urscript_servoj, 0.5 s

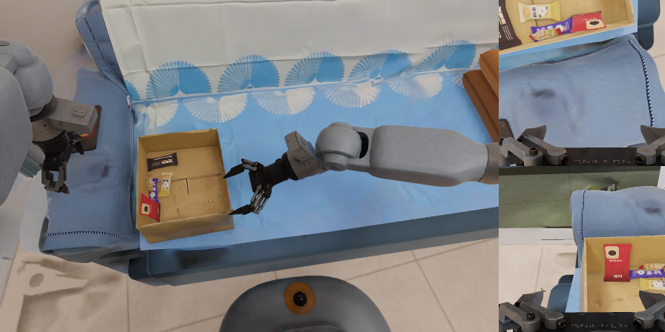R joints 28 61 -76 95 79 -13 -29, 431 184 206, -8 86 -50, 100 6 -6, 101. L joints 95 61 -25 -74 -47 -14 66, 497 521 285, 3 24 -97, -99 14 0, 101. Camera 156 161 843, 48 -6 -87, -13 -99 0
servoj([0.4830, 1.0580, -1.3254, 1.6621, 1.3770, -0.2285, -0.5062]) # right
rq_move(2) # right
servoj([1.6551, 1.0622, -0.4334, -1.3001, -0.8159, -0.2520, 1.1531]) # left
rq_move(2) # left

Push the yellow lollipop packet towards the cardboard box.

servoj([0.4857, 1.0580, -1.3254, 1.6664, 1.3791, -0.2313, -0.5036]) # right
rq_move(1) # right
rq_move(0) # left
